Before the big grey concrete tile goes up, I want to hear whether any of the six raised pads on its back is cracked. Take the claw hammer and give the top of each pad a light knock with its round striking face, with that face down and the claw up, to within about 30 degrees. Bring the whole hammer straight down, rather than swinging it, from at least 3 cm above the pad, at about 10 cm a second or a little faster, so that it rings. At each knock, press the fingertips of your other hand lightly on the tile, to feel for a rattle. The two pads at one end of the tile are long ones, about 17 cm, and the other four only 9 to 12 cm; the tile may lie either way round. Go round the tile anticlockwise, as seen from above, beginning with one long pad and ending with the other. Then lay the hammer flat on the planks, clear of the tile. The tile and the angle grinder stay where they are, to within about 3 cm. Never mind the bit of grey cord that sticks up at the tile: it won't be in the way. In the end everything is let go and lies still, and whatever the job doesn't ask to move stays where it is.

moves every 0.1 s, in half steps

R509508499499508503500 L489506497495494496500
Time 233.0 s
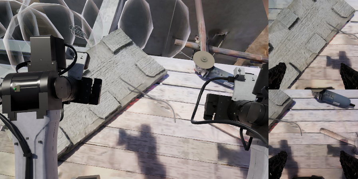C564 R564627295506590544598502483094 L465626310507589545599499487094

R521516499496518505500 L480514494490488492500
R541534498492538510500 L459528483484476482495
R560550499489554516500 L447542471481466472495
R574562499487566517500 L445552456481460465495
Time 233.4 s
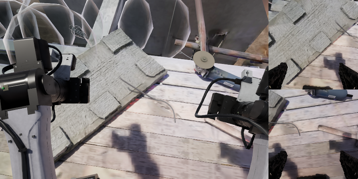C564 R568631294507591540595505471094 L457628310505590542600495498090

R580564501487572517500 L453556446483458461500
R579562499489574516495 L460550442488456461500
R578562497492574517495 L464540440494456464500
R577562495492576517500 L466534441499456463494
